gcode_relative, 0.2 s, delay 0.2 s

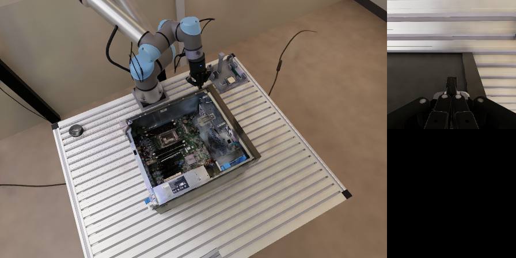R 196 210 140, 29 -1 -96, 4 100 0, 0. Camera 769 -145 997, -41 22 -89, 48 88 0

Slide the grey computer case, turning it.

G91 G1 X0.4 Y-0.3 Z0.1
